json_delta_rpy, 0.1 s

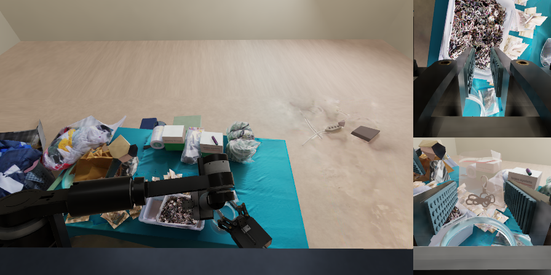R 420 -66 173, 82 54 -21, 55 -84 1, 52. L 406 49 184, 32 24 -91, 93 10 35, 17. Base. Camera 109 -2 908, 66 0 -75, 0 -100 1

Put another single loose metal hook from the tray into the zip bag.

{"right": {"grip": 0.57}, "left": {"position": {"x": -2.5, "y": 1.1, "z": -8.5}, "rotation": {"roll": 2.6, "pitch": 2.3, "yaw": -7.2}, "grip": 0.23}}
